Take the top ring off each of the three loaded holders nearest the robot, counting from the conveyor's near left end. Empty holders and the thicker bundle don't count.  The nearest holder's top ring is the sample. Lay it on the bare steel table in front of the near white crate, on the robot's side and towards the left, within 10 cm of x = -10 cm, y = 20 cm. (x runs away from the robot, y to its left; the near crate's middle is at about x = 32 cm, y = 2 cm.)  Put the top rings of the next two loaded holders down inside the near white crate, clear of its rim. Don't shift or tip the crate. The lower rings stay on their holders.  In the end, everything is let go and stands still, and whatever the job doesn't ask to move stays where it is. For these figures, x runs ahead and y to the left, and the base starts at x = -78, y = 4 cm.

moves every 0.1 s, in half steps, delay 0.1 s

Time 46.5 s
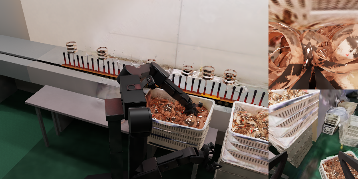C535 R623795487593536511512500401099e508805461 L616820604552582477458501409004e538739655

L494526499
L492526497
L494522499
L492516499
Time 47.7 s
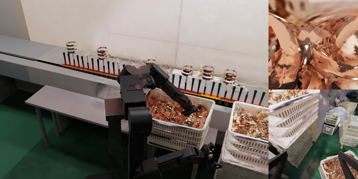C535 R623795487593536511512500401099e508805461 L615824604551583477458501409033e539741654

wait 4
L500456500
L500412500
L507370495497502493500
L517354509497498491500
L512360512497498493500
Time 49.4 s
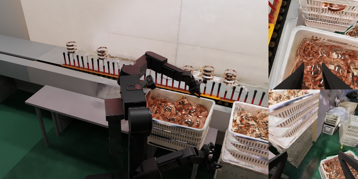C535 R623795487593536511512500401099e508805461 L619773614557582491481502402033e530719662

L522404552498466488500
L522410554498466490500
L524410554500466490500
L528416557500466490500
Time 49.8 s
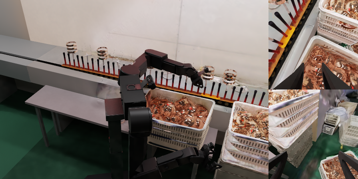C535 R623795487593536511512500401099e508805461 L623759624561579505506502400033e530715662

L532420557500466488500
L532426555500468490500
L532426557500470490500
L532430566502470488500
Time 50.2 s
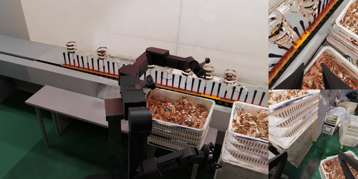C535 R623795487593536511512500401099e508805461 L627747636561576520529501404033e532711661

L532438568502470490500
L524456552501478494500
L517470535501486496500
L509482524501490496500
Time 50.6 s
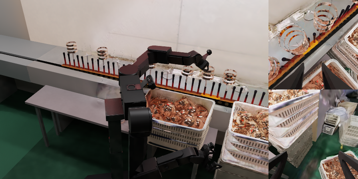C535 R623795487593536511512500401099e508805461 L632738646561573531545500411033e535707659

L507482519501492496500
L508480515501494496500
L508478515501494496500
L508478515501494496500
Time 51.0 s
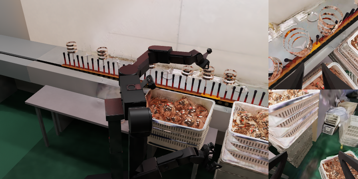C535 R623795487593536511512500401099e508805461 L633737650560573534549500413033e536707659

L508478515501494496500
L506482511
L503484507
L502486502
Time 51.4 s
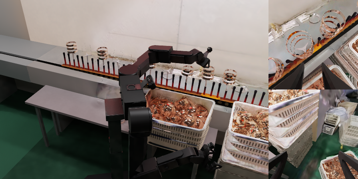C535 R623795487593536511512500401099e508805461 L634736652559572535552500414033e536706658

L502486502
L502486502
L502486502
L500488500
L500494500
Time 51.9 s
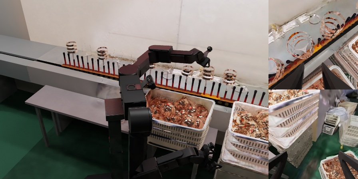C535 R623795487593536511512500401099e508805461 L635735652560572536552499414033e537706658

hold
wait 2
L521518511497496508500
L541536522492494513500
L548544530492490515500
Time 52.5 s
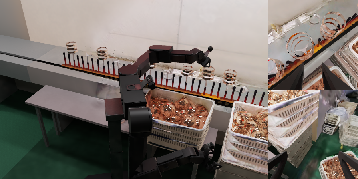C535 R623795488593536512512500401099e508805461 L637736653558573535552500415033e538706657

L545550537489488517500
L544554539489488519500
L543554539489486517500
L529556533492490511500
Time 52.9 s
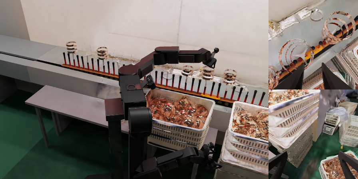C535 R623795488593536512513500401099e508805461 L647742658550580534556500417033e548706651

L518558529495494505500
L508554524497496504500
L506542513497496504500
L506524503
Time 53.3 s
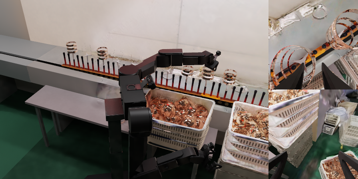C535 R623795487593536511512500401099e508805461 L651750663546582535559502419033e553708647

L504516499
L500516498
L498516498
L499514496
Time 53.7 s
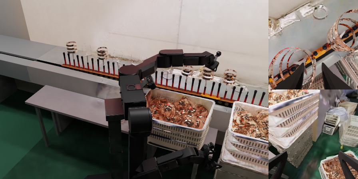C535 R623795487593536511512500401099e508805461 L652751664545582535559502419033e554709646

L501512496
L500508498
L500504498
hold
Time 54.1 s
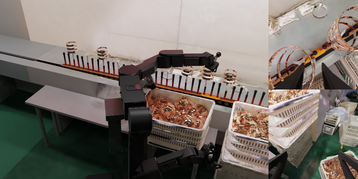C535 R623795487593536511512500401099e508805461 L652752663545583534559501419033e554709646

hold
L500502500498500500467
L500502500498500500467
L500500502500500500481
